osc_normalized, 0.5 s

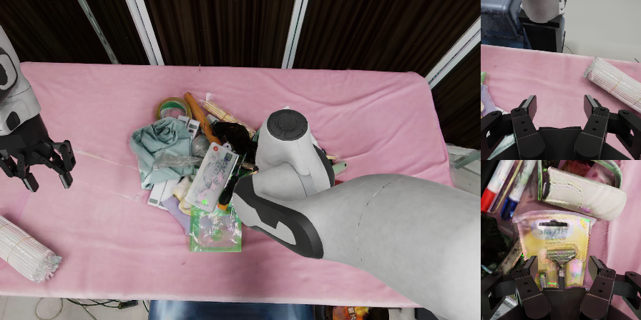R 496 -60 66, -2 0 -100, -87 -50 2, 63. L 407 409 233, -56 -12 -82, -20 98 0, 59. Camera 252 5 859, 36 2 -93, 8 -100 1

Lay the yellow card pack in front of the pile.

[0.002, 0.001, -0.081, 0.000, 0.000, 0.000, -0.49, 0.000, 0.000, 0.000, 0.000, 0.000, 0.000, -0.40]
